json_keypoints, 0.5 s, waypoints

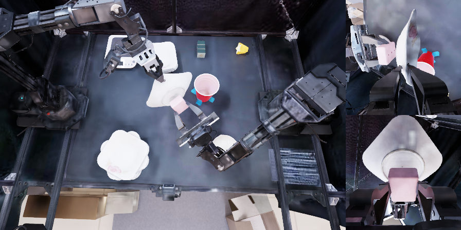R -65 -34 215, 79 60 13, -54 78 -31, 35. L -1 32 282, -33 -37 -87, 81 36 -46, 7. Camera -314 -22 805, 35 2 -94, 3 -100 -1
{"right": {"points": [-160.3, -105.5, 199.0, -50.5, -55.3, 223.1, -80.3, -12.1, 206.3]}, "left": {"points": [38.8, 76.6, 385.8, 10.3, 37.1, 275.2, -11.9, 27.4, 287.8]}}

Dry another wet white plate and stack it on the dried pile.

{"right": {"points": [-135.8, -87.1, 166.9, -38.6, -25.2, 201.8, -49.5, -9.0, 197.7]}, "left": {"points": [38.7, 76.5, 385.8, 7.3, 35.8, 276.9, -8.9, 28.7, 286.1]}}
